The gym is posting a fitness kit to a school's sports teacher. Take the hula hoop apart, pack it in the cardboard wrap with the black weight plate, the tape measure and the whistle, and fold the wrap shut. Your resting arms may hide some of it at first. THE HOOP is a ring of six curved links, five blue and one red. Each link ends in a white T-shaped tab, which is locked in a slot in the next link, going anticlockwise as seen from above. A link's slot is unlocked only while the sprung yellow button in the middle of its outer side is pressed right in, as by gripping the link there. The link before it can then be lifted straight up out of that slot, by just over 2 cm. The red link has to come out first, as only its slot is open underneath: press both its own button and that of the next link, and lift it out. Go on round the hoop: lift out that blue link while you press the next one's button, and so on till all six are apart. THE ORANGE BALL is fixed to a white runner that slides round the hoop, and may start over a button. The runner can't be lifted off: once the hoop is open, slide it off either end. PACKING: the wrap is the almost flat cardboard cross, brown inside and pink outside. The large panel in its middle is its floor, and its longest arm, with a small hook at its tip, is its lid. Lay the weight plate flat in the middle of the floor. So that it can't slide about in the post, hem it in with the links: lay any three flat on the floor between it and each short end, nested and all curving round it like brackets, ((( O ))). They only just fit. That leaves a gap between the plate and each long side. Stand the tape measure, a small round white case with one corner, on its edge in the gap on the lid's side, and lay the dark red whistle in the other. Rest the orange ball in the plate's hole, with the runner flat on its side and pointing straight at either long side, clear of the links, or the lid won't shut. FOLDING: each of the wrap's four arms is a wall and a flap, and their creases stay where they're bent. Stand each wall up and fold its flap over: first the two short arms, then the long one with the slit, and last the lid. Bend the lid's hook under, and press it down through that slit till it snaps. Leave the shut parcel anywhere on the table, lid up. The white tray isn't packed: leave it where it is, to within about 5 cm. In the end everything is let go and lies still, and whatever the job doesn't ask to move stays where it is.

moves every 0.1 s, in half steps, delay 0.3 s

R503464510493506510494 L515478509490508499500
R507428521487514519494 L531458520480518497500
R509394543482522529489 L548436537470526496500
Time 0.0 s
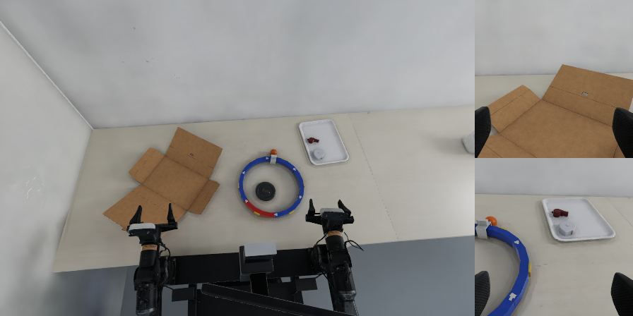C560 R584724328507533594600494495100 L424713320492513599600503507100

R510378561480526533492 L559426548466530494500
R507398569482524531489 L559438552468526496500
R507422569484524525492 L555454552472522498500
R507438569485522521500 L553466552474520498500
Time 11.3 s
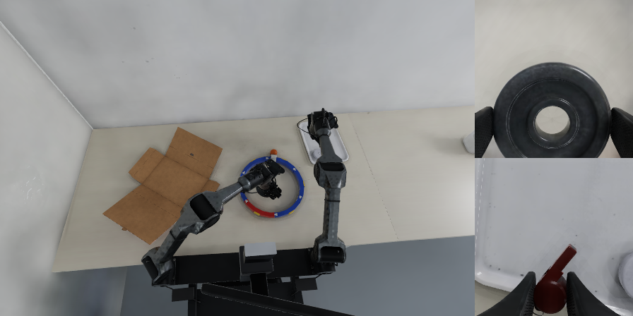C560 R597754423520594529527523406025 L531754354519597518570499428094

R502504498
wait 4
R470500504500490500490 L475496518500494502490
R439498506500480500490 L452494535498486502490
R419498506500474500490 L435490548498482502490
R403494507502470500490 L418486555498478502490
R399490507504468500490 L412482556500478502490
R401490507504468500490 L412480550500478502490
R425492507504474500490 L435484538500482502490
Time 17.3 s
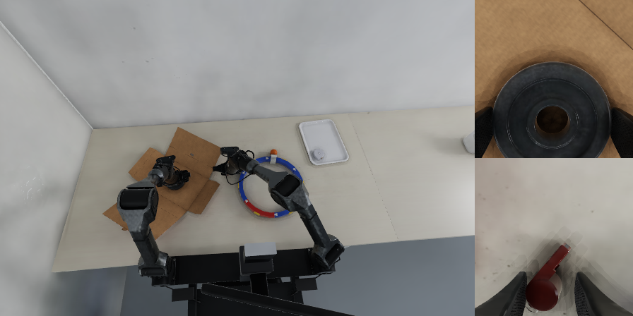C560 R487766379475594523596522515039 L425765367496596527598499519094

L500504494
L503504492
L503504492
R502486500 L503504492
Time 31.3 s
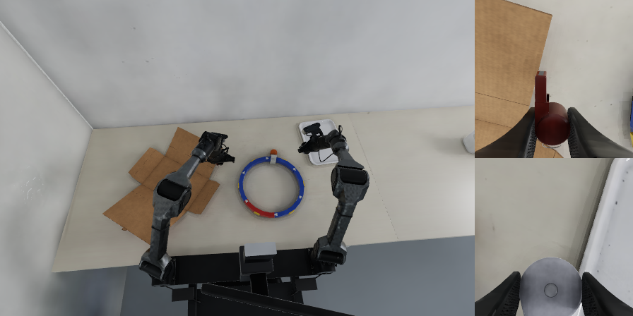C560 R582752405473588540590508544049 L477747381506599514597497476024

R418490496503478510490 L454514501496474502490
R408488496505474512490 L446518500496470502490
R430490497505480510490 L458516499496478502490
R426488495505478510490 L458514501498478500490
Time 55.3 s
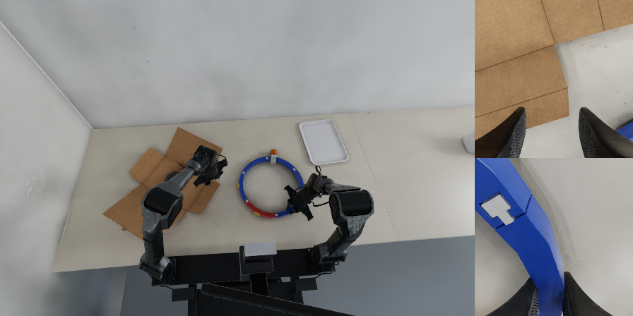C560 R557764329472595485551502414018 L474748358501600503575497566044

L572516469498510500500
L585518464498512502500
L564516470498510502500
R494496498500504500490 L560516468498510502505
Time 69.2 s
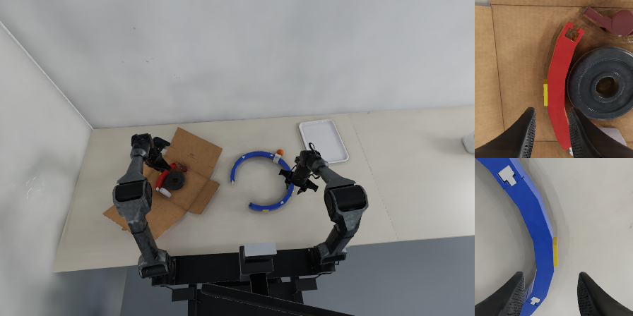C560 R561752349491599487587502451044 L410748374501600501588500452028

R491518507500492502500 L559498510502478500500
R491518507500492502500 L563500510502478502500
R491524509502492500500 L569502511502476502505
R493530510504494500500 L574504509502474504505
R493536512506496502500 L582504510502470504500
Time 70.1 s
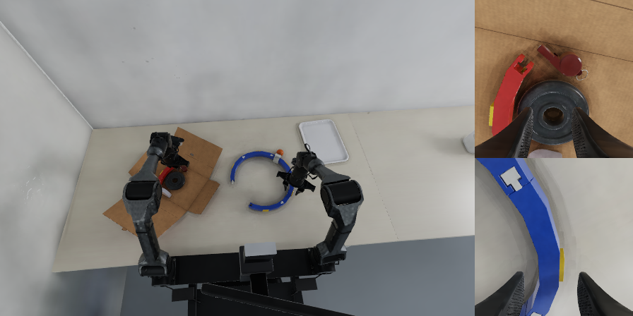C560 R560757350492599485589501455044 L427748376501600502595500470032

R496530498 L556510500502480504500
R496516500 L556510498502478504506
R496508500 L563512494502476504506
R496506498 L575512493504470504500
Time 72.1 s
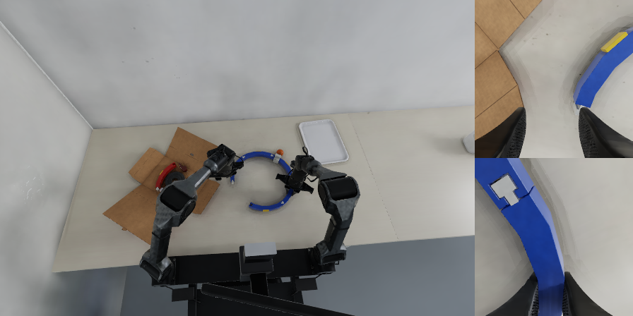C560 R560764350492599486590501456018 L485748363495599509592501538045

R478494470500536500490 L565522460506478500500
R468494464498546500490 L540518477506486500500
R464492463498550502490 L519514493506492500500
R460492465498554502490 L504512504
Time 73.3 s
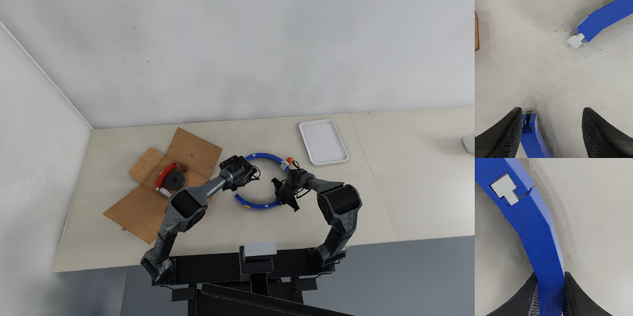C560 R546764339486599493550501413018 L500751354494599513584498554049

R468492500500536502490
R470492502500532502490
R470492504500532502490
R474492504500528502490
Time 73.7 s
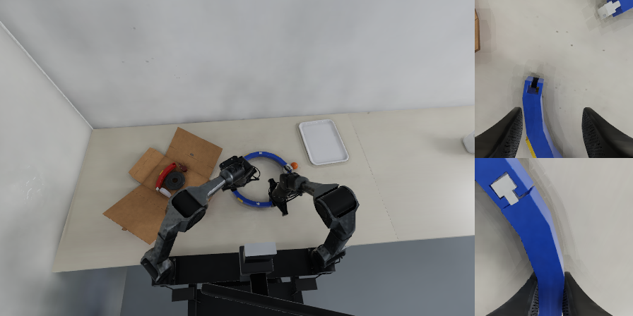C560 R538764338485599497528501404018 L500752354493599513584499554049

R481490507500520502490
R483494509500518502490
R481496511500518500490
R479498511500520500490
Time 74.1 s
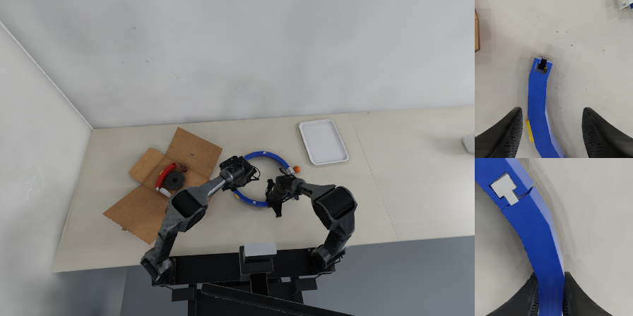C560 R534764337485599499516501401018 L500752354493599513584499554049

R479500511500520500490
R487500507500514500490
R493500508500508500490
R496500506
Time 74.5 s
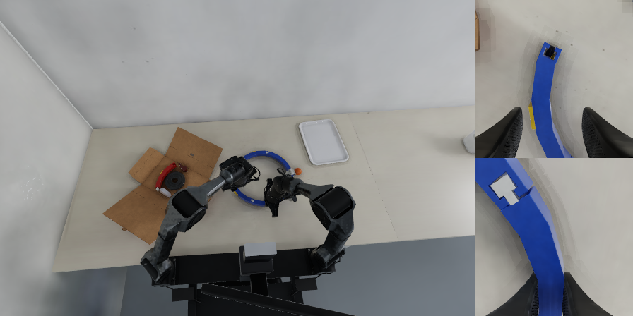C560 R532764338484599500506501400018 L500752354493599513584499554049

R496500506
R498500506
R498500506
R498500506
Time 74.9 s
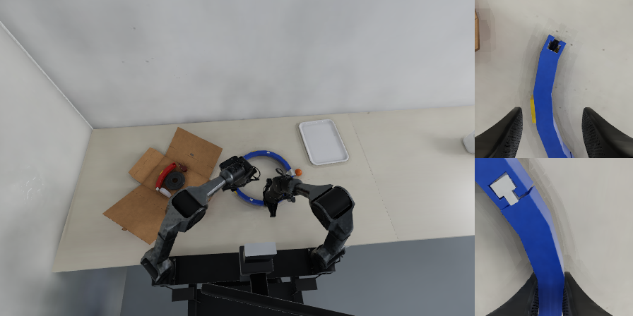C560 R531764338484599501503502400018 L500752354493599513584499554049

R498500504
hold
hold
hold
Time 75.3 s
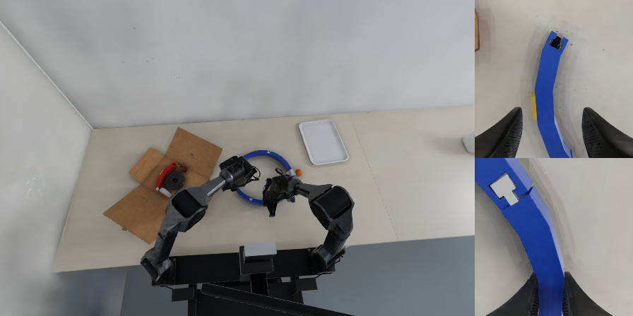C560 R530764338484599501501501400018 L500752354493599513584499554049

hold
L498512502
L496524502
L498540502
L498550504
L498554506
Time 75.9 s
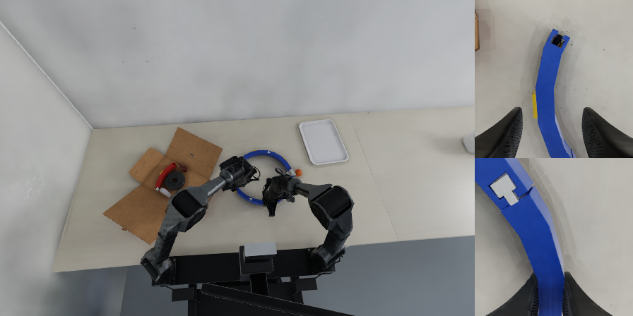C560 R530764339484599501501501400018 L500753354493599513584499554049

L498554506
L500536506
L498518506
L498504506500500500460
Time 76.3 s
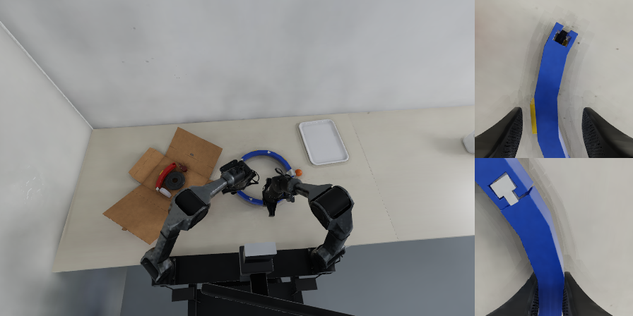C560 R530764339484599501501501400018 L500760354493599512585499553049

L498498506500500500460
L498498506500500500467
L500498506500500498483
L500498506502500498483
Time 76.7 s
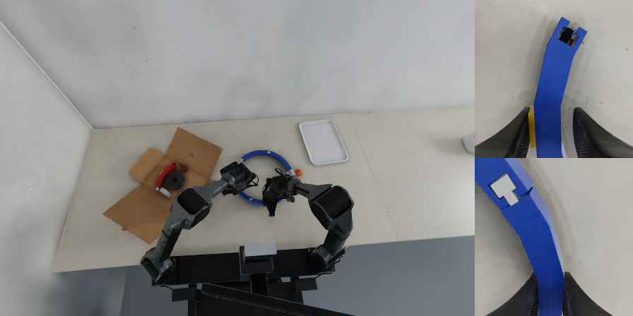C560 R530764339484599501501501400018 L500764354493599512585499553026

L502498504500500500483
L500486502
L500472502
L500462502
L500454500
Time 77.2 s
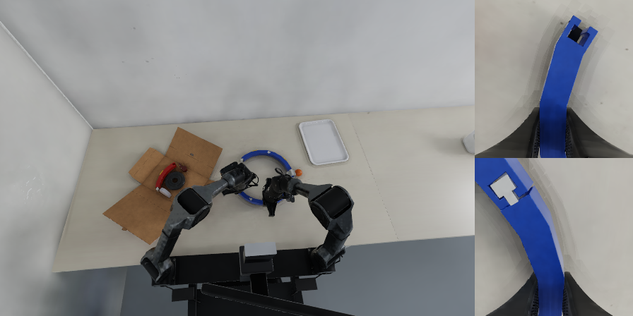C560 R530764339484599501500501400018 L500764354493599512585499553018

L502444500
L502436500
L502450500
L502466500
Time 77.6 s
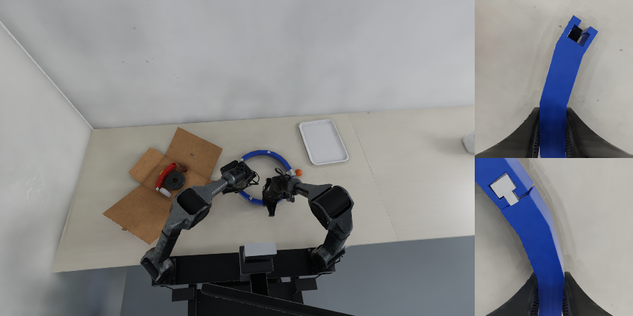C560 R530764339484599501500501400018 L500761354492599512585500553018

L502480498
L502484498
L502484498
L502486500
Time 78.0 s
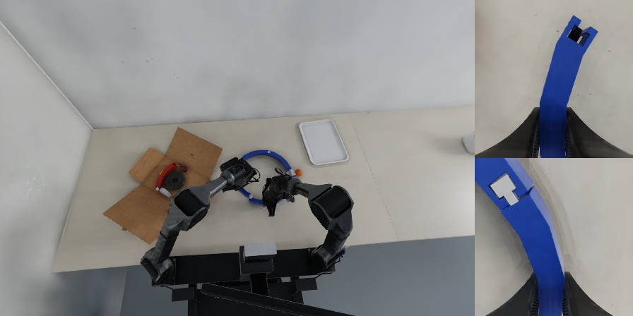C560 R530764339484599501500502400018 L500756355492599513585500553018

L502490500
L502496500
hold
hold
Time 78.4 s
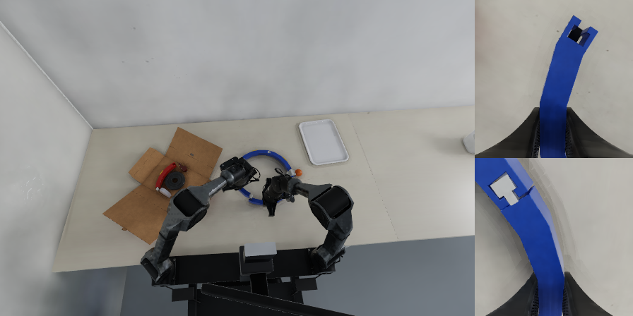C560 R530764339484599501500502400018 L500754354492599513585500553018

hold
R502500500500500500523 L481488519502508498490
R500500500500500500523 L461476539502518496490
R500500500500500500517 L455472545502520496490
L447474548502522498490
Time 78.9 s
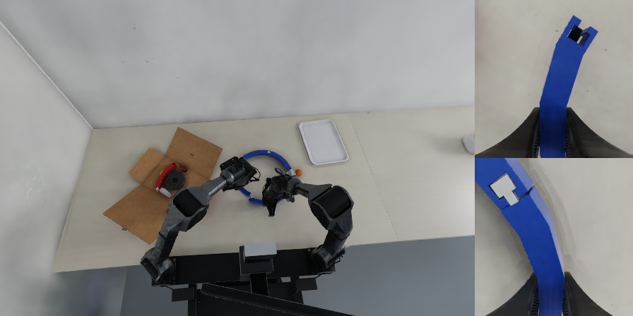C560 R530764339484599501500501400020 L500754355493599513585499553018

R498496500 L445474546502524498490
R498496502 L443470548504528496490
R498496502 L457478537504520498490
R498474500 L454484535502520498490
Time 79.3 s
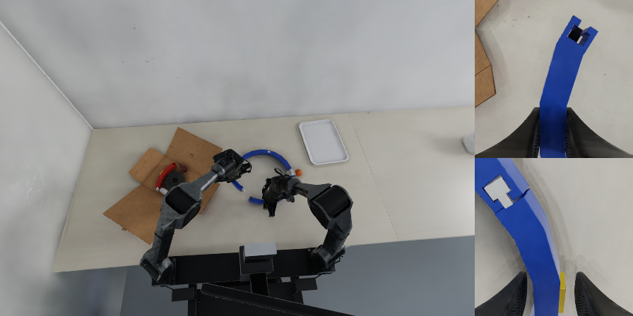C560 R530764338485599501501501400039 L493750361496599514589498545018

R498452502 L444488534502522500490
R498434502 L435486538502528500490
R500448502 L448488530502520500490
R510460507500492500500 L446494526502520502490
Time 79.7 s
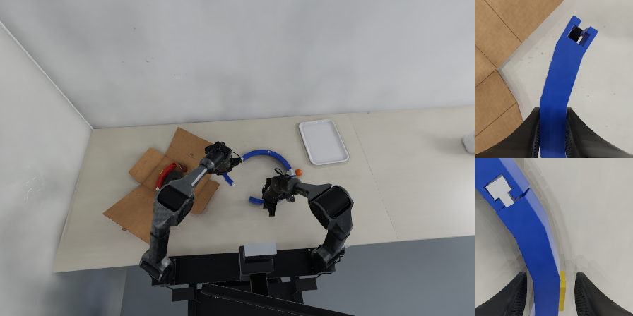C560 R530764339485599501501501400039 L483746368498599515594497534018

R519468515500484498500 L438498526500522502490
R525466522502476496500 L430500529500528502490
R519472517502480496500 L444502522500520500490
R521480515502478498500 L440504520500520500490
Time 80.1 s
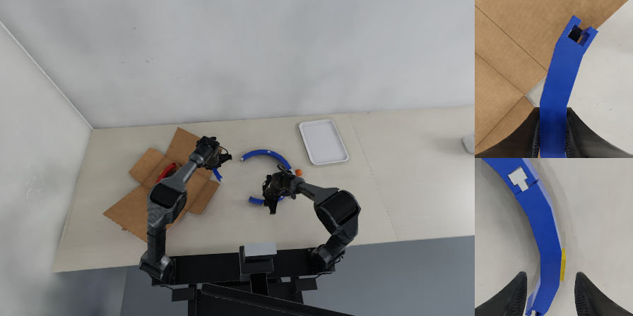C560 R530757339484599501502502400039 L473744373500599515597497523018

R523486518500476498500 L435506520500520500490
R529488522502470496500 L427508519500526502490
R521492515500478498500 L443508516500520502490
R523498514498478496500 L441510512500520502490
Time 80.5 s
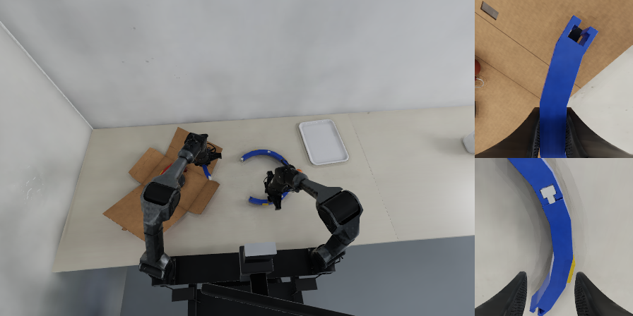C560 R534753342486599500516502401039 L461744377501599513600498509018

R525500514498474496500 L435514512500522500490
R529500516498470496500 L425516511498526500490
R523500512498478498500 L441516508500518500490
R525500512498478498500 L440518504500518500490
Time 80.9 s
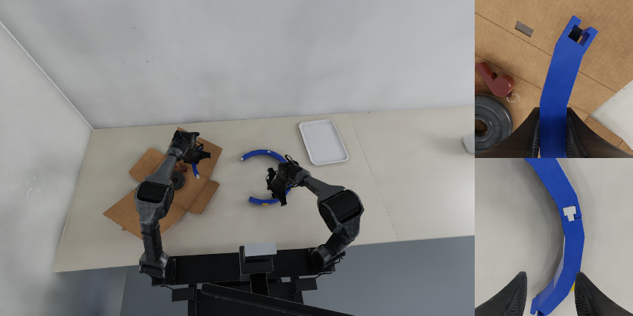C560 R537752345486599499529503404039 L449744380502599512600498497018

R527500514498474498500 L434520501500520500490
R531500516498470498500 L426520501498526500490
R525500512498478498500 L440518502500518502490
R525502512496478498506 L440518500500520502490
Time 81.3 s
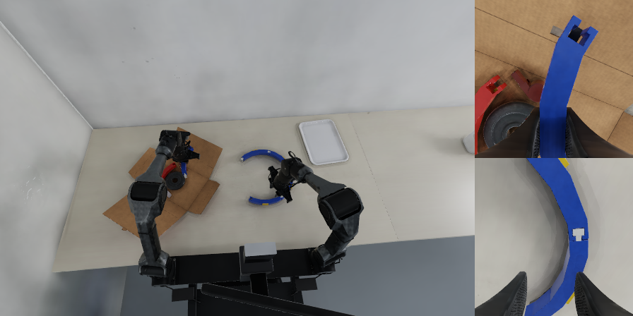C560 R541752348487599498542503409039 L438744381504599512599498486018

R529500514496474498506 L434520497500520500490
R535500516496470498500 L424522495500526500490
R527500510498478498500 L440522496500518500490
R527500510498476498500 L438522492500520500490
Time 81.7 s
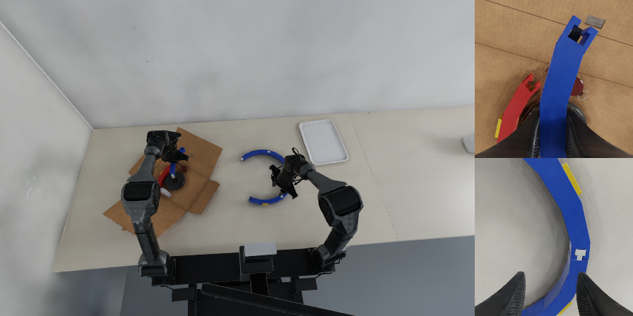C560 R544752350488599496553503415042 L427745381504599512597499476018

R533500512496472498500 L435522489500520500490
R537500513496470500500 L435524488500524500490
R543500515496464500500 L437536488500520500490
R549500515496458502500 L447546488500516500490
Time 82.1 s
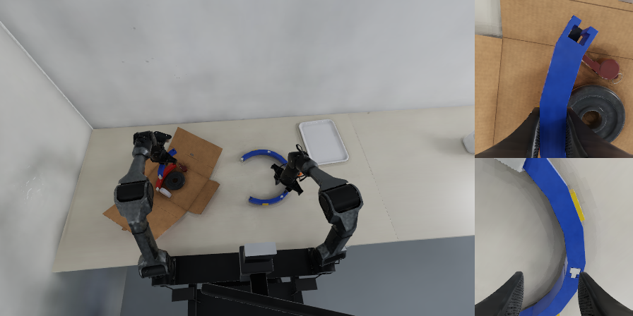C560 R548752352489599494564503423045 L416745381505599512594499465018

R547500515496460502500 L472562492500510498490
R543498511496464502500 L490572495
R528498506496478500500 L500576498
R516498501496488500500 L504576500
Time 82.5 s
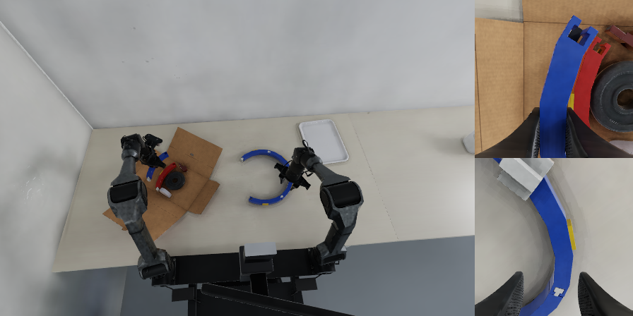C560 R555752355490599491578503437045 L405747379507599512589500454018

R506500500 L512564497
R504500500 L519552493
R504500500 L517534493
R504498498 L514524497
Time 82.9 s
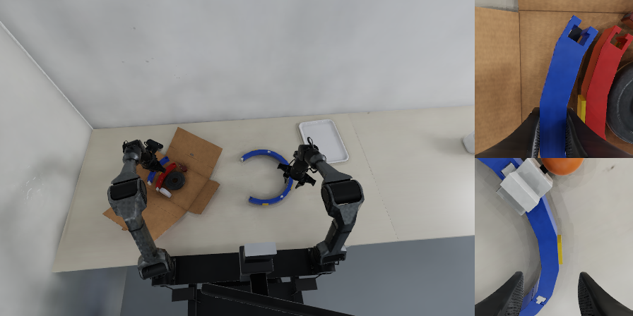C560 R560752356490599488586503450045 L403758379508599512588499452018

L512518499
L510518499
L508518499498502500514
L504516498498500500510
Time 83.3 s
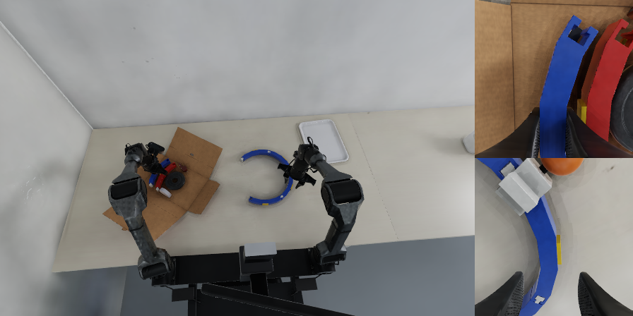C560 R560752356490599488587502450045 L403761378507599512588499452018

L504514498498500500507
L502510498
L502492498
L502476496
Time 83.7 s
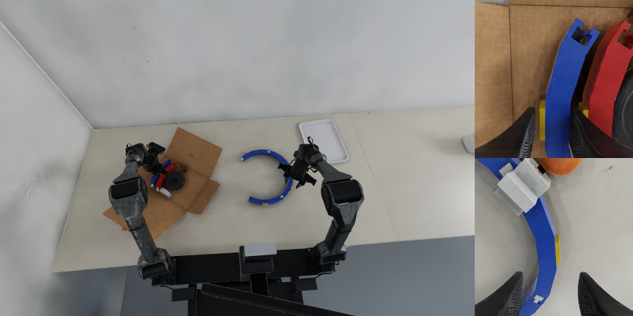C560 R560752356490599487587502450045 L404762378507599512588500452028

L502462496
L502450500
L500452500
L500464500
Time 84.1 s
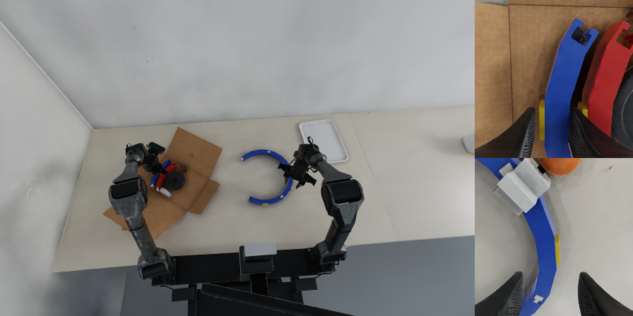C560 R560752356490599487587502450045 L404761378508599512588499452028

L500470498
L498474498
L498474498
L498474500
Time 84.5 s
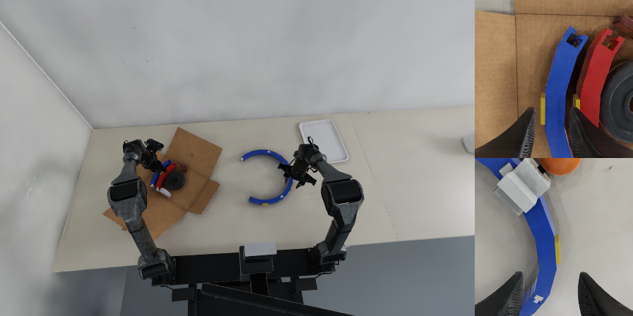C560 R560752356490599487587502450045 L404755378508599513588499452028

L498472500
L496472500
L496478498
L496486498
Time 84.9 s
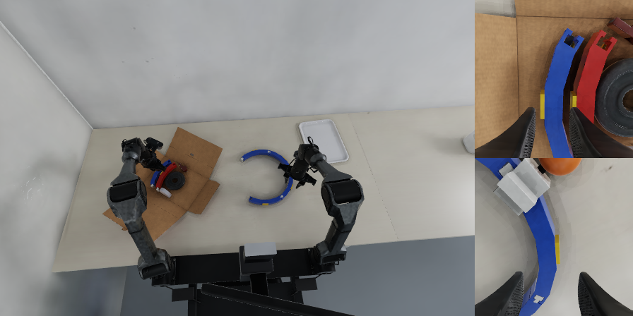C560 R560752356490599487587502450045 L405752378508599512588499452028

L496490498
L496492500
L496492500
L496492500
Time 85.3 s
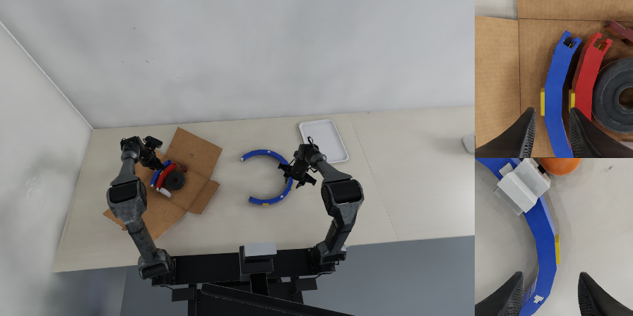C560 R560752356490599487587502450045 L405750378508599512588498452028

L498494498
L498496500
L500498500
hold
hold
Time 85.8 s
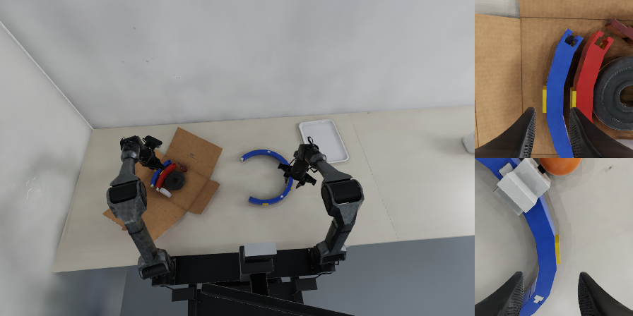C560 R560752356490599487587502450045 L404749378508599512588499452028

hold
R498508504500494500500 L530500504500492498500
R495516508500490500500 L559500510498484498500
R493520510500488500500 L571502513496480498500
R493524512502490500500 L578506509494476498504
R495530512504492500500 L578506505494474500500
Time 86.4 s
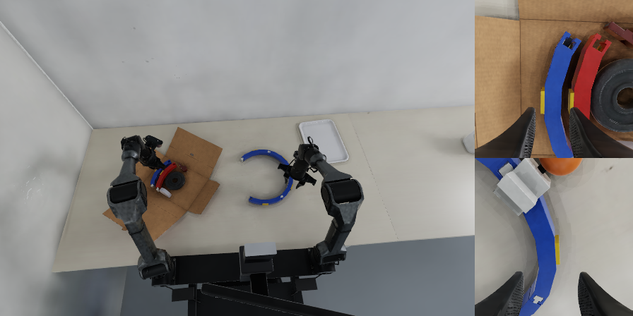C560 R560752356490599487587502451045 L405749379507599512588499453028

R495532512504494500500 L582506506494472500500
R495526510504496500500 L562508504496478500500
R494528504 L562508500496478500500
R494532502 L568510497496476500500
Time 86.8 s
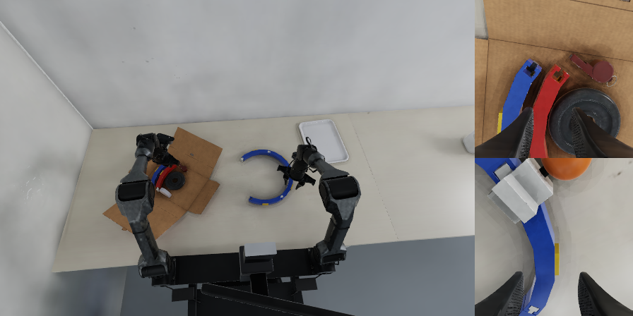C560 R560756356491598485589501455045 L420748380507599511594498466031

R494538500 L580512495496472500500
R496532500 L564512496496478500500
R494520500 L563512492496478500507
R494510500 L567512491496476502507
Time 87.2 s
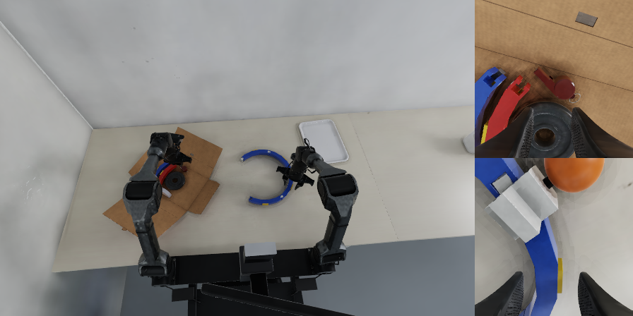C560 R560761357492599485590501456045 L432748381505599511598497479031

R494506500 L577512487496472502500
R494504498 L563512490496480502500
R494504498502500500460 L561512488498478502500
R494504498502500500460 L565510484498476502500
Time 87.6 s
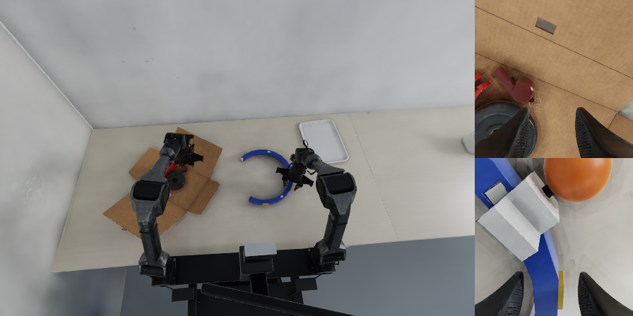C560 R561763358492599486590501457045 L444748379503599510600497491038

R494504500502500500470 L575510481498472500500
R496502498500500500483 L561510484498478500500
R498502498500502500483 L562510480500478500506
R498502500500502500483 L564510476500476502506
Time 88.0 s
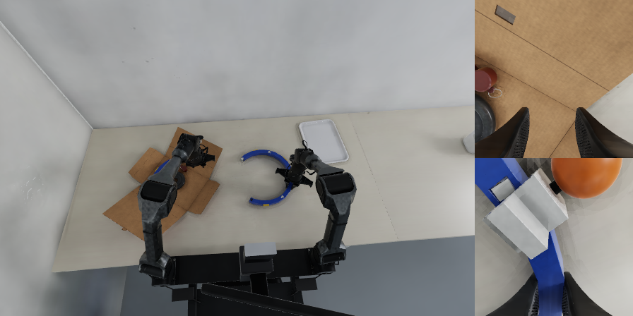C560 R560764357492599486590501457018 L456748377502599510600498504038

L574512473500472502500
L558510478500478502500
L556512476500478502500
L560514470500476502500
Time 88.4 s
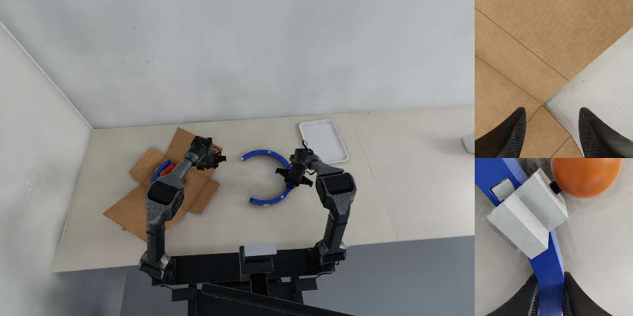C560 R560764357492599486590501457018 L468748374500599511599498517043

L569516463500474502500
L554514470500480500500
R498498496500504500490 L552516468500480502505
R497496492500506500490 L555518462500478502505
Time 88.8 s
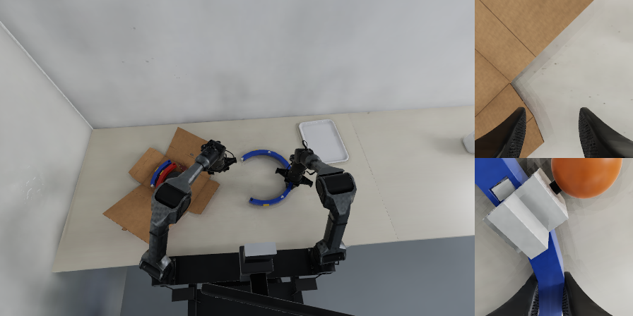C560 R560764357492599486590501457018 L479748369498599512595498530043

R495494490500508500490 L563520454500474502500
R495494492500508500490 L549518463500480502500
R487494479498522502490 L545520463500480502500
R478494464498536502490 L547522459502480504500
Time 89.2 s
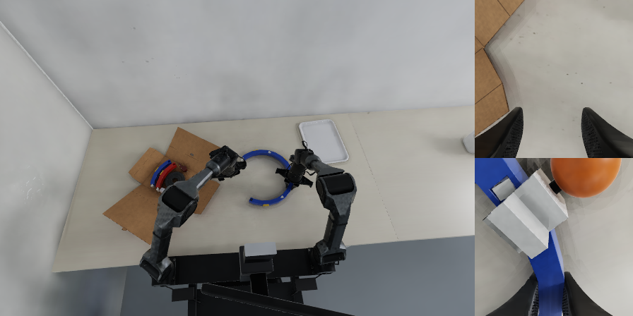C560 R560764357492599486590501456018 L490749363497599513591498541048

R471494456498548502490 L532518470502484504500
R465496454498552502490 L517516483500492502500
R459494457500554502490 L500512496
R457494459500556502490 L494512502
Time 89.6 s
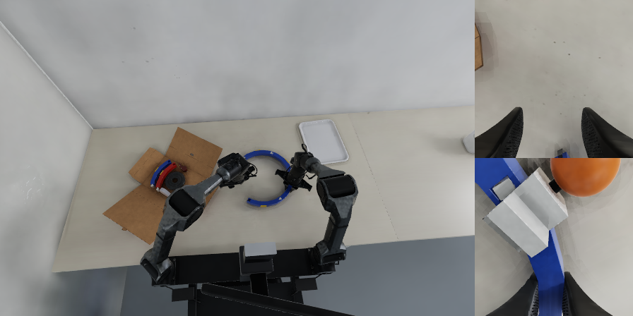C560 R558764353491599488585501447018 L499750356495599514586497551048

R452494463500556502490 L494512502
R450494469498556502490 L492512503
R448494472498556504490 L494510502
R448494474498556504490 L494508502
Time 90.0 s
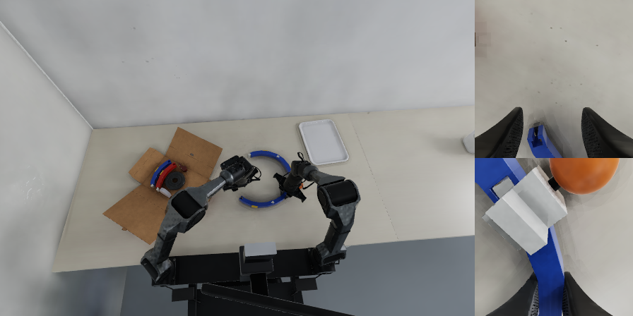C560 R552764346488599491567501426018 L501751354495599514585497552048

R445494478498556504490 L496506502
R445494482500554502490 L496504502
R461494489500540502490 L498504500
R466492492498536502490
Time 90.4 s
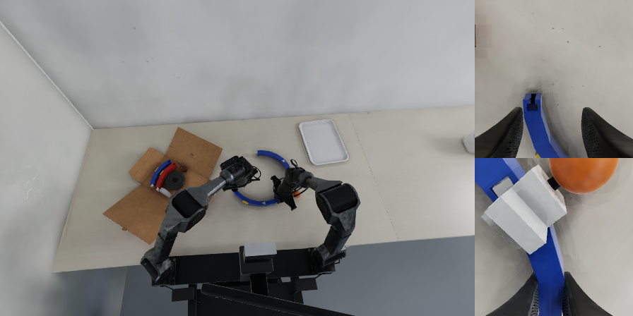C560 R544764341486599495543501410018 L501752354494599513585498552048

R468494496498532502490
R468494498498532502490
R472492498500528502490
R480492501500520502490
